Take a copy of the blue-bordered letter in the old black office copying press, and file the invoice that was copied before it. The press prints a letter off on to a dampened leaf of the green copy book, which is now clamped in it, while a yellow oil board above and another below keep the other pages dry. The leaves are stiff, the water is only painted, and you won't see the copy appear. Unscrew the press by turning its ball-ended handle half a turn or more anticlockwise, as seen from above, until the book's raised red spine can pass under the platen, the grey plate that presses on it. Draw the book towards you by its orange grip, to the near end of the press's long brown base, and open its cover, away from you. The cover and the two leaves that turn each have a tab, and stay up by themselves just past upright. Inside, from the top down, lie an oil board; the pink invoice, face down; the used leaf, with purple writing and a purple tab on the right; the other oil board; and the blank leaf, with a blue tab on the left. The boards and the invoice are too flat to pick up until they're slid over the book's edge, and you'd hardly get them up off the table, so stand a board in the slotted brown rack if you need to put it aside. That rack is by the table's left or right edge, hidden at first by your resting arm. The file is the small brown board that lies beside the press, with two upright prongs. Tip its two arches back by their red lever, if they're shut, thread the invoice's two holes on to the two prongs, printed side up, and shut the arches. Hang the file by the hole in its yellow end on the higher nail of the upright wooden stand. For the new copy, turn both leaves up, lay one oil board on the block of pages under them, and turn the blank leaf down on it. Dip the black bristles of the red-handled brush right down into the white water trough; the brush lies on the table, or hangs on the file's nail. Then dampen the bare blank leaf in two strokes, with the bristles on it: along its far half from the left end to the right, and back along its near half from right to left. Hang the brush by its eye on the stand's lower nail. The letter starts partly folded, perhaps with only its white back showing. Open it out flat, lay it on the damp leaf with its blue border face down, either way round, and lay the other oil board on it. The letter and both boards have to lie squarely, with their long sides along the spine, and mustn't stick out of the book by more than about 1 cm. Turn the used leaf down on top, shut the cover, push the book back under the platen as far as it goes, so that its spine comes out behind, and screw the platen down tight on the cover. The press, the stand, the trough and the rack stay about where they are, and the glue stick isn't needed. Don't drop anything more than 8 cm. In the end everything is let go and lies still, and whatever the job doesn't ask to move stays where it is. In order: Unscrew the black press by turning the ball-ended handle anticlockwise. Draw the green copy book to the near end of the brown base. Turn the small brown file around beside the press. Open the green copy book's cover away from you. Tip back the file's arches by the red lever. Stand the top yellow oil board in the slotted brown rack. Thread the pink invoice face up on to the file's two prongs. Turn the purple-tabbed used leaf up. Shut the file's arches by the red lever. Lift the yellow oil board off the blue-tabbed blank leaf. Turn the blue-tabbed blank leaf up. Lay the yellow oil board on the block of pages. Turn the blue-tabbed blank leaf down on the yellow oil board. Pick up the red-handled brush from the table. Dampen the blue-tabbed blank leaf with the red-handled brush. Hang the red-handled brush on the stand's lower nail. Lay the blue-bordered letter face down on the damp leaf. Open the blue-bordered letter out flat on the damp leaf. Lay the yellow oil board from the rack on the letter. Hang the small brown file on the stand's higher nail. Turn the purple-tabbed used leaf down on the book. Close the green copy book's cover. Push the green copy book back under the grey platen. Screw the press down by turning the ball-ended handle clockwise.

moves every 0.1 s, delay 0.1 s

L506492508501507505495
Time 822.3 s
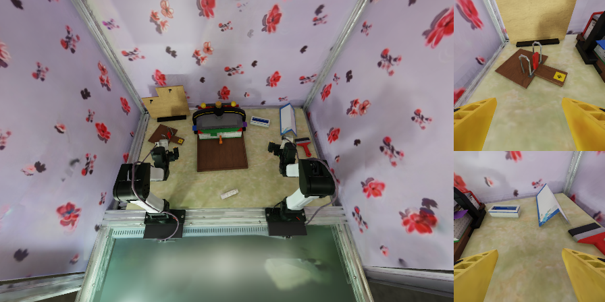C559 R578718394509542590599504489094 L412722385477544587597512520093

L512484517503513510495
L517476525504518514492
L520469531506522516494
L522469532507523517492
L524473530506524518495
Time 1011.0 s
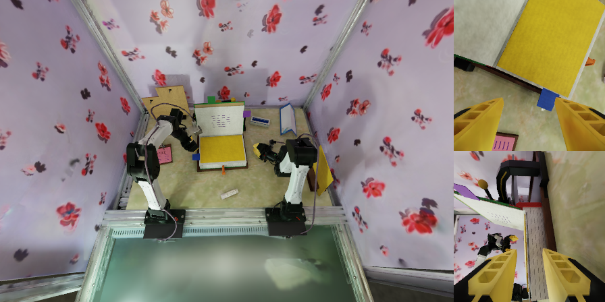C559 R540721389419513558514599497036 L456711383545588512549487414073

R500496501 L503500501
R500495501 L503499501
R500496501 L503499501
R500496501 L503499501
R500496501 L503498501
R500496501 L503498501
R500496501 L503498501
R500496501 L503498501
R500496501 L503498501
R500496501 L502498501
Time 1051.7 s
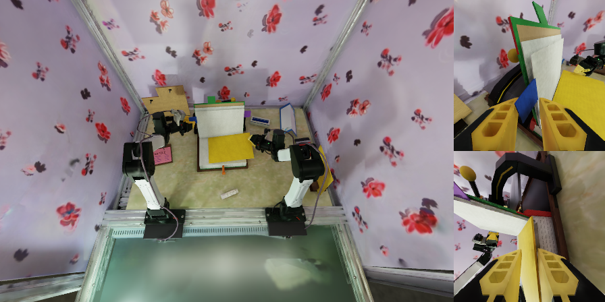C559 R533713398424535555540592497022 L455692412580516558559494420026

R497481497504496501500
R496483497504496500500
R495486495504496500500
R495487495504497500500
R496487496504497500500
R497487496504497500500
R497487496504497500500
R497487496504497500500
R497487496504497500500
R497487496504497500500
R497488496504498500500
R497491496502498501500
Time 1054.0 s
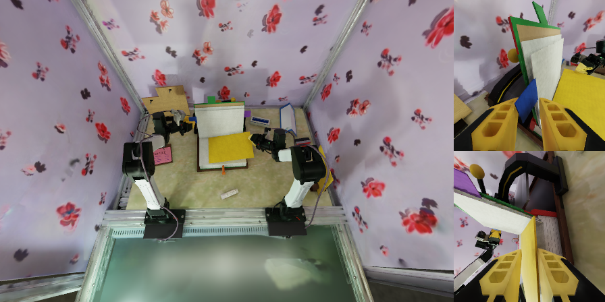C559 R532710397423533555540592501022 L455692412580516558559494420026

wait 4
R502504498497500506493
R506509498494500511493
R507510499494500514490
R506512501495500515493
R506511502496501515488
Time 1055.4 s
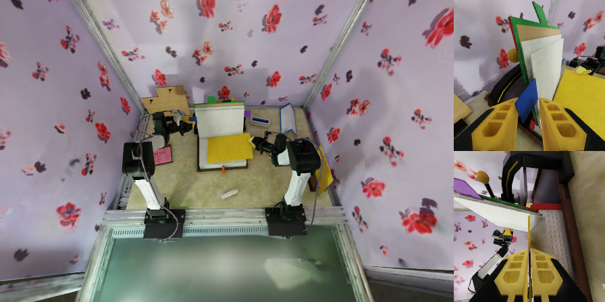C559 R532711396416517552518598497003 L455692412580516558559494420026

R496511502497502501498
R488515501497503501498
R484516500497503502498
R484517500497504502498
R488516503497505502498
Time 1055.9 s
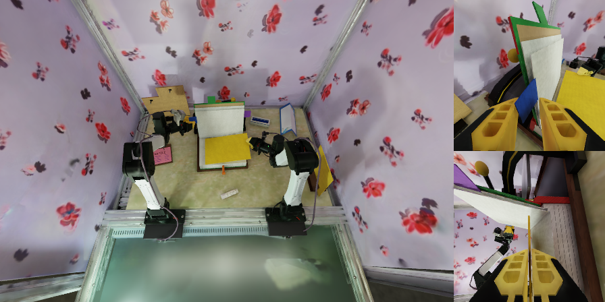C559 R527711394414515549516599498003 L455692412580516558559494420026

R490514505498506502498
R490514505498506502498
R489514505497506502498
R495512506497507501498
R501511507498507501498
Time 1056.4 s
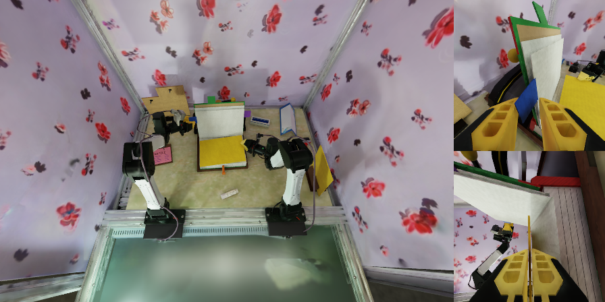C559 R520713392413513548514599498003 L455692412580516558559494420026

R505504512501507492514
R505499515504506484506
R503496514504506478506
R502492515506505474500
R503500513504505472509
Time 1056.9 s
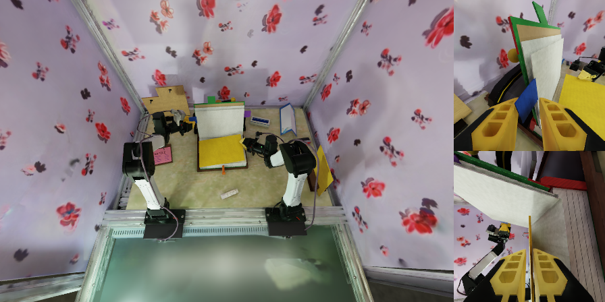C559 R519710393416520550524597503009 L455692412580516558559494420026

R505512509500505471507
R507519506498506470509
R507518505498506470506
R506514505499505469509
R507510506501505469506
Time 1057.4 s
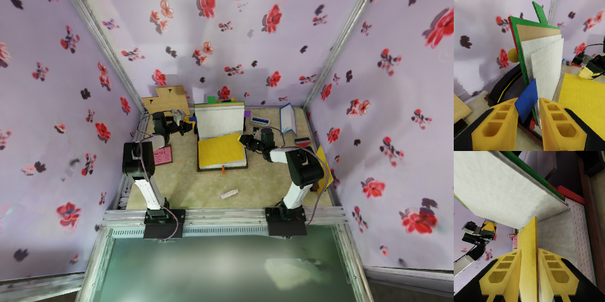C559 R516709393425541552552585507024 L455692412580516558559494420026

R519508509501506475505
R531507511500508480500
R536503509499506487500
R535496508499503493500
R536481508500502496500
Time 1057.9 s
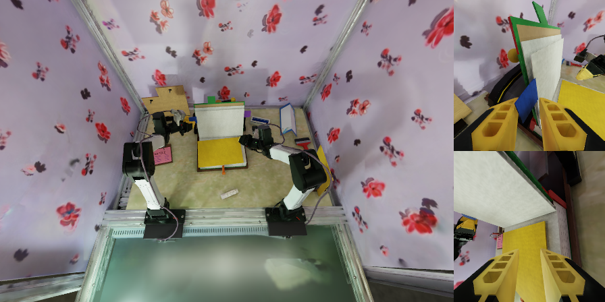C559 R520711393436556552569572506030 L455692412580516558559494420026

R535470507501501497500
R523473505
R512483502
R504500499498499498500
R502508498497499497500
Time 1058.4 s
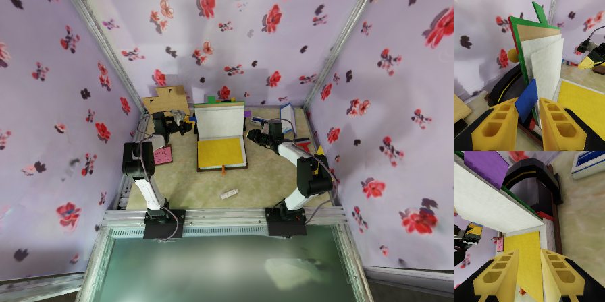C559 R530703396439556556570571506030 L455692412580516558559494420026

R501509499498500497500
R501512499498501497500
R502512499498501497500
R502512499498501497500
R504510501498502497500
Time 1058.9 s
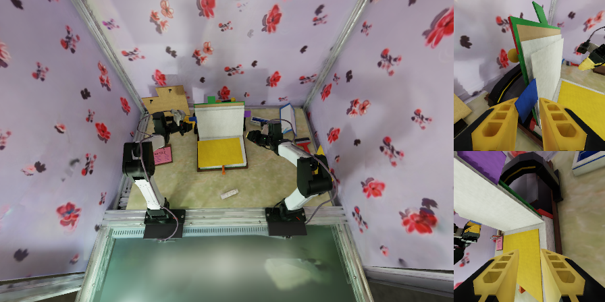C559 R530704395438557555571571506030 L455692412580516558559494420026

R504509502498502497500
R504509502498502497500
R504509502498502497500
R504509502498502497500
R504509502498502497500
R504509502498502497500
R503509502498501498500
R503508501
R502507501
R502505501
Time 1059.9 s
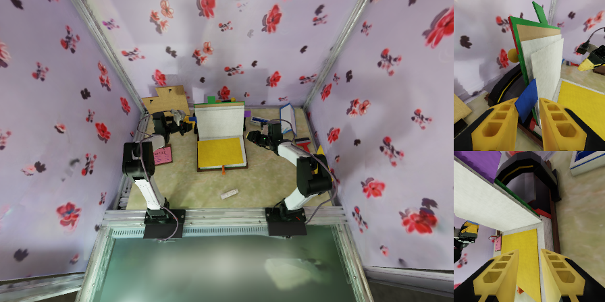C559 R530705395439558555572570506030 L455692412580516558559494420026

R502505501
R502505501
R502505501
R502504501
R501502501
hold
R500498501
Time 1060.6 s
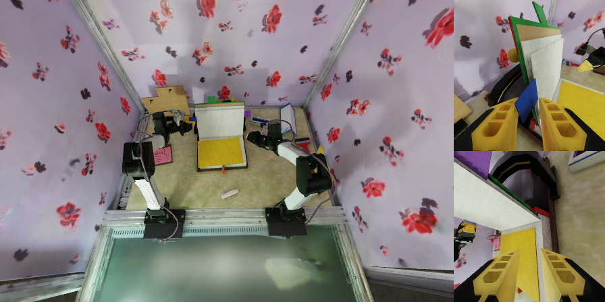C559 R530706395440559554572569505030 L455692412580516558559494420026

R501498501
R501498501
R500498501
R500498501
R500498501
R500498501
R515501503499500495500 L501499493504501503500
R530504505496499491500 L502497487509502505500
R541505507495498487500 L503496480513503508500
R534503506496498490500 L502489483514503507500
R532507500494496489507 L502478484518503508500
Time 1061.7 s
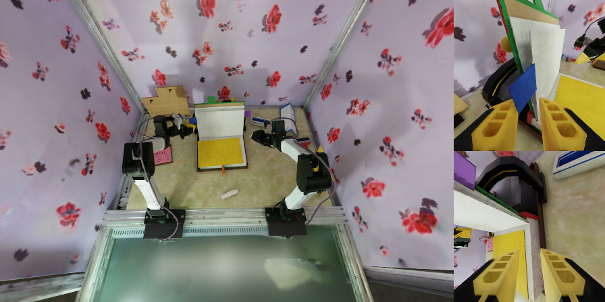C559 R539708397445565552578563502030 L455697408580519557558496419026

R534511497492495488507 L502475483521503509500
R541513498491495487500 L503478479522503510500
R534509497493496489500 L503480484520503509500
R534509495492495489500 L502481486521503509500
R535509494491494489500 L502482485522502510500
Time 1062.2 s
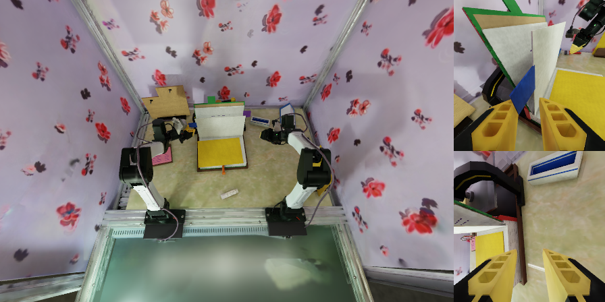C559 R553712399454576545586551500036 L456696401581519556555512417026

R541509496491494488500 L502483481522503510500
R536508495492496490500 L502482485520502509500
R535507492492496490506 L502482486521502509500
R536505492491495490506 L502485485522502510500
R542504494491495489500 L503488482523503510500
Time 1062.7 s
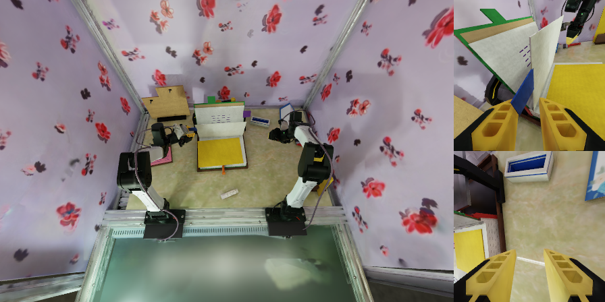C559 R567715399463585537592540501040 L456696395581518556550530419026

R535503494492496491500 L503486487520502509500
R535503490491495491500 L502486487520503509500
R536503488490495491500 L501487486521503509500
R542502490490495490500 L500491482522504509500
R535502489491496492500 L500490486519503508500
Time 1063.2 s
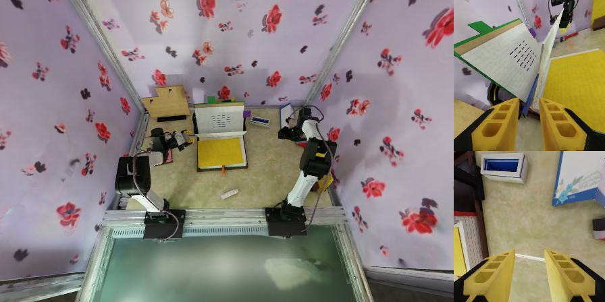C559 R583716400473591530596527503042 L456699389581518556543546423026

R534502487491496492500 L500490486519503508500
R535502486490495492500 L501490485521504508500
R542502487489495491500 L500493483522504509500
R535502488491496493500 L500491487519504507500
R534504485489496493500 L500494488519504508500
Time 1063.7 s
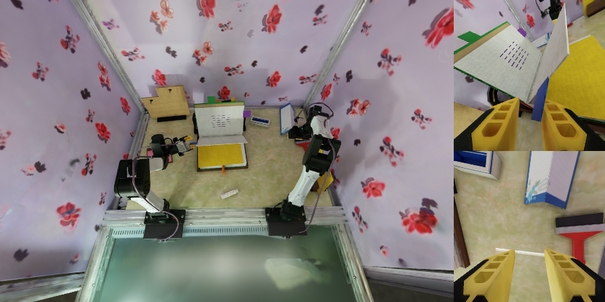C559 R599716400484596523599515506042 L456703383581518556536560428026

R534505483488495493500 L500497488519504508500
R541505485487495491500 L500504486519505509500
R533505484489496493500 L500501489516504507500
R532512484487495493500 L499501490517504508500
R531518485485494493500 L499504489518504508500
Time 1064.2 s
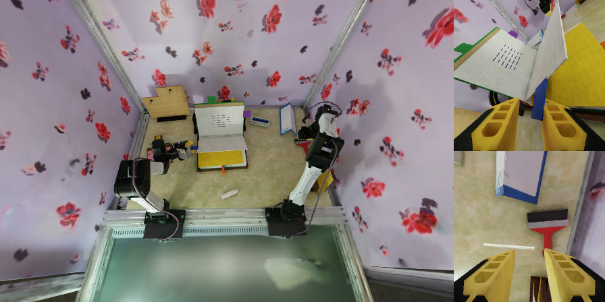C559 R614718399494599515599505510042 L456707379581518555527572436026

R536523488484493492500 L499508487519505509500
R526519486486495494500 L499505491515504507500
R514510484489497497500 L500507490518505509500
R503501486493499499500 L499511489522506511500
R500497490495500500500 L500520487524506513500
